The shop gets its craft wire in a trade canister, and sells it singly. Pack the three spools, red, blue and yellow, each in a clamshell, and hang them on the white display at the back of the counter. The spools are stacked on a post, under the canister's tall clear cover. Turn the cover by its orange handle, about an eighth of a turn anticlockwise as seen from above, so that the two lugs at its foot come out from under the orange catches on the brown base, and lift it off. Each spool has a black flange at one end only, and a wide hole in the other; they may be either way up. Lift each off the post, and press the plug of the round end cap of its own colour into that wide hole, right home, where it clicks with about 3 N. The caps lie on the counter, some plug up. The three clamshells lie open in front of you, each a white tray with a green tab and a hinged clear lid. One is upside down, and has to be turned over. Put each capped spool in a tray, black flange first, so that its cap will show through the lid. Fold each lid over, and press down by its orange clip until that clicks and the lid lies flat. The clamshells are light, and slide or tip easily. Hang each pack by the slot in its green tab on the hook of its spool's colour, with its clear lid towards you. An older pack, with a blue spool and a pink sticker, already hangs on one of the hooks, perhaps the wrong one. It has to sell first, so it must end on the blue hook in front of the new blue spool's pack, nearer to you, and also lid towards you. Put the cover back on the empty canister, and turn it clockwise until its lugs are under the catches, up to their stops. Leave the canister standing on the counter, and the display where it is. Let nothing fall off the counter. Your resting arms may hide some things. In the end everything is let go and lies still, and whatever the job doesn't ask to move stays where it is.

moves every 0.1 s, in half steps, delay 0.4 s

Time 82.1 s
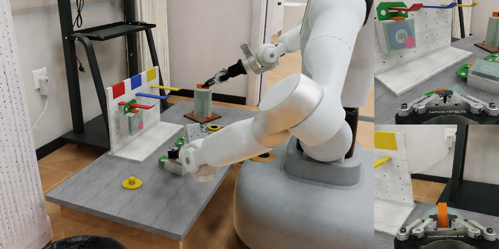C523 R514617639412547511513500599016e659541651 L488639530471536588595500532000e552557403

hold
hold
R501502498501510498490 L503484497499500502540
R500502500500520500490 L506464493499500502540
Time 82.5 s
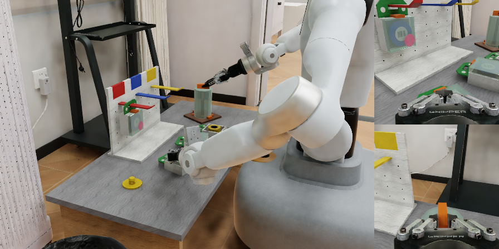C523 R515617639412547511513500599016e659541651 L487640530471536589595500532000e552557403

R499500498498526499490 L501454482498496499536
R499502498498530499490 L494458471497490497517
R499500498500530500490 L483478453493482494505
R497500495500530500490 L473496442492476493500
R497500495498518499490 L482502461495484496500
R497500495498516501490 L482504461495484496500
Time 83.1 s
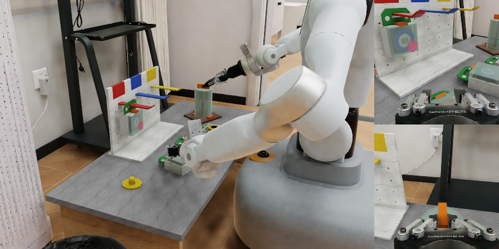C523 R515617640415547525528500596016e658546650 L487634527468537587594500534041e552552400

R498502499499522502490 L472508446492476493500
R497502497500518500490 L477506451491480495500
R495502496498518499490 L478504456493480496500
R496502499498524499490 L470508445492476493500
